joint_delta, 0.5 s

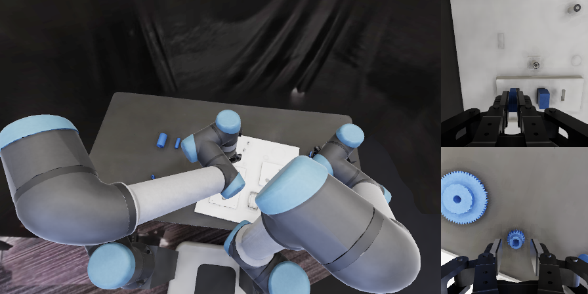R joints -219 -81 128 -137 -90 35, 421 -414 51, 0 0 -100, -96 -29 0, 31. L joints -230 -76 118 -129 -92 -42, 407 -39 65, -6 1 -100, -14 -99 0, 9. Camera 40 -42 951, 44 3 -90, 10 -100 2

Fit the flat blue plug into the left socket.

R500500500500500500499 L511511485513493511491
